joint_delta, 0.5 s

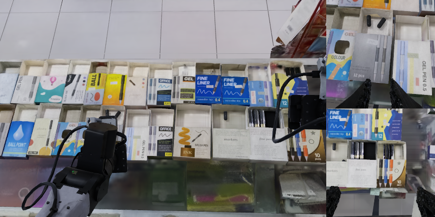R joints -6 77 72 -59 -2 -5, 316 -258 206, 44 -1 -90, -2 -100 0, 94. L joints -12 64 27 -17 -11 -12, 281 202 78, 62 6 -79, 7 -100 -2, 26. Camera -16 19 846, 47 6 -88, 3 -100 -5

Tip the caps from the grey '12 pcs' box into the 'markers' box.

R500500500500500500501 L575554564465582592499
